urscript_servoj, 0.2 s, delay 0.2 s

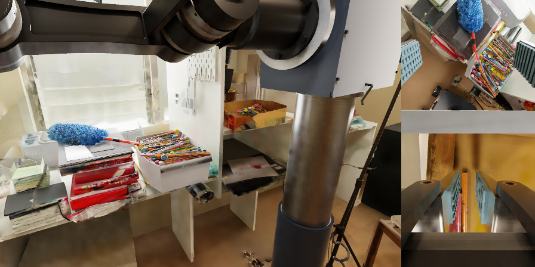R joints 2 95 -28 94 84 35, 565 -93 255, 8 12 -99, -3 -99 -13, 16. L joints -72 0 -106 76 -127 121, 297 493 616, 55 -2 -84, 50 -79 34, 84. Camera -302 599 517, 78 -54 -33, -57 -82 0
servoj([0.0283, 1.6624, -0.4888, 1.6450, 1.4625, 0.6153]) # right
rq_move(205) # right
servoj([-1.2625, 0.0058, -1.8538, 1.3206, -2.2129, 2.1093]) # left
rq_move(1) # left

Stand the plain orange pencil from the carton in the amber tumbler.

servoj([-0.0036, 1.6644, -0.4911, 1.6304, 1.4390, 0.6194]) # right
rq_move(206) # right
